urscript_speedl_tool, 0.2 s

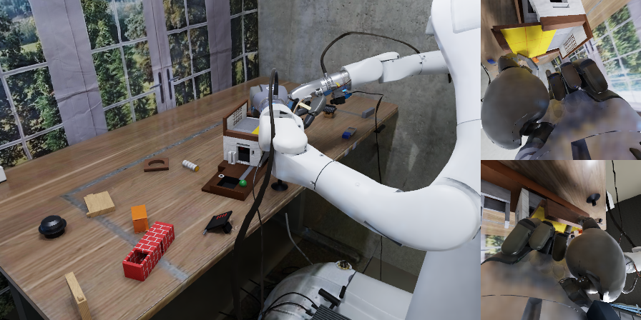R 152 426 976, -26 85 -45, 90 4 -43, 16, tips -66 -147 227, -63 -170 226, -38 -144 129, -10 -143 128, 2 -156 117. L 99 379 938, 1 81 58, -44 -52 73, 67, tips -74 125 224, -73 206 224, -30 148 125, -9 148 127, 6 160 114. Camera 550, 0 48 88, 100 0 0

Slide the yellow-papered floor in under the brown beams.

speedl(in_tool([0.002, -0.033, 0.003, 0.00, 0.00, 0.00]), a=5) # right
rq_move(207) # right
set_thumb([0.000, 0.000, 0.000]) # right
set_index([0.000, 0.000, 0.000]) # right
set_middle([0.000, 0.000, 0.000]) # right
set_ring([0.000, 0.000, 0.000]) # right
set_little([0.000, 0.000, 0.000]) # right
speedl(in_tool([0.000, 0.000, 0.000, 0.00, 0.00, 0.00]), a=5) # left
rq_move(67) # left
set_thumb([0.000, 0.000, 0.000]) # left
set_index([0.000, 0.000, 0.000]) # left
set_middle([0.000, 0.000, 0.000]) # left
set_ring([0.000, 0.000, 0.000]) # left
set_little([0.000, 0.000, 0.000]) # left
